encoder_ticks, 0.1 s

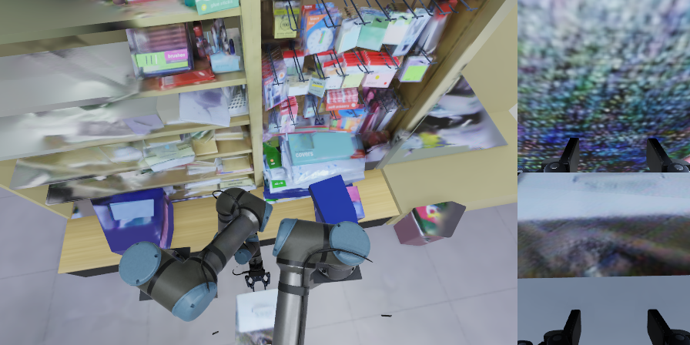R joints 76 -193 -68 -57 78 169, -295 -24 277, 77 2 -64, 3 -100 1, 60. L joints -125 -212 -74 -31 59 155, -38 -17 177, -83 -4 -56, -5 100 0, 60. Camera -154 -39 1804, 47 -2 -88, -9 -100 -2
2917,-147,1275,1400,2934,3973,60,620,-369,1206,1693,2715,3811,60

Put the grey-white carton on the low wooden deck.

2915,-142,1267,1406,2933,3972,60,622,-367,1208,1693,2715,3812,60
